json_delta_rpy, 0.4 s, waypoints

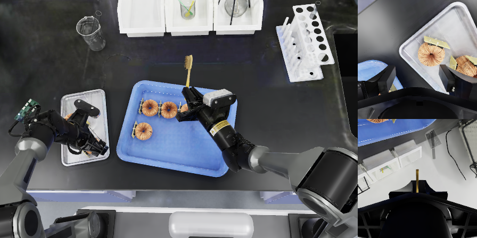R 351 28 161, 83 54 -14, -43 78 46, 4. L 237 315 73, 13 -11 -99, 48 88 -3, 74. Camera 2 4 856, 36 7 -93, 2 -100 -7

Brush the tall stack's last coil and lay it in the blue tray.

{"right": {"position": {"x": -22.6, "y": 29.5, "z": -18.0}, "rotation": {"roll": 2.1, "pitch": 3.2, "yaw": 2.2}, "grip": 0.00}, "left": {"position": {"x": 9.5, "y": 22.2, "z": -2.0}, "rotation": {"roll": 0.8, "pitch": -3.5, "yaw": 5.2}, "grip": 0.87}}
